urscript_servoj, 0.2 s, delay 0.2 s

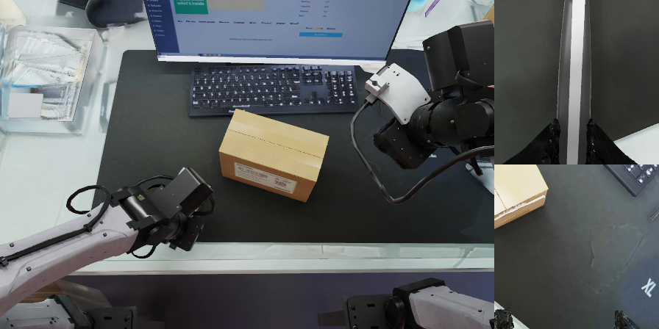R joints 12 76 92 -84 -1 -30, 261 -249 280, 37 9 -92, 63 -76 17, 52. L joints -49 86 45 -38 -5 -20, 190 108 37, 19 -11 -97, -50 -87 0, 15. Camera -5 -3 813, 39 -3 -92, -5 -100 1
servoj([0.2022, 1.3227, 1.6071, -1.4578, -0.0151, -0.5166]) # right
rq_move(114) # right
servoj([-0.8587, 1.4928, 0.7937, -0.6563, -0.0788, -0.3421]) # left
rq_move(215) # left

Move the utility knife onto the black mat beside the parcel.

servoj([0.5669, 1.4016, 1.6076, -1.5313, 0.1070, -0.7904]) # right
rq_move(115) # right
servoj([-0.8660, 1.5424, 0.7452, -0.4808, -0.1239, -0.3816]) # left
rq_move(255) # left
